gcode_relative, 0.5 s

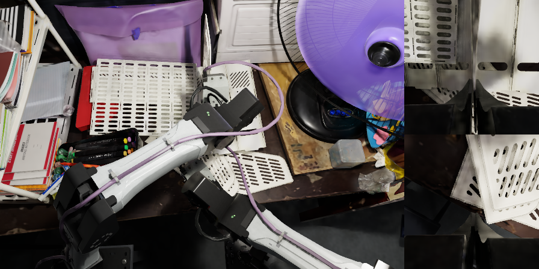R 138 -93 48, 40 23 -89, 57 -82 4, 0. L 325 -104 143, 63 5 -77, 6 -100 -1, 3. Camera 29 -64 821, 37 -2 -93, -5 -100 0

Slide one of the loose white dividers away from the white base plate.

T1 G91 G1 X11.5 Y2.5 Z-11.8 A0.1 B-0.1 C-0.7 S0.0
T2 G91 G1 X0.9 Y1.3 Z-1.7 A0.6 B0.1 C0.1 S0.0
